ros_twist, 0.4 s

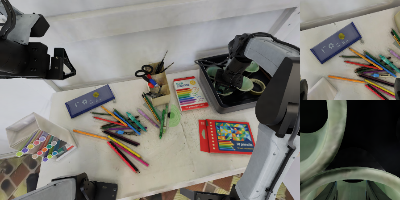R 442 -265 44, 0 1 -100, -33 -94 0, 33. L 271 280 321, 48 1 -88, 3 -100 0, 98. Camera 58 -1 567, 51 9 -86, 10 -99 -4

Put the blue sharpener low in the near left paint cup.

right_twist: {linear: {x: 0.005, y: 0.000, z: 0.023}, angular: {x: 0.00, y: -0.01, z: 0.00}}
right_gripper: {position: 0.018}
left_twist: {linear: {x: 0.000, y: 0.000, z: 0.000}, angular: {x: 0.00, y: 0.00, z: 0.00}}
left_gripper: {position: 0.098}
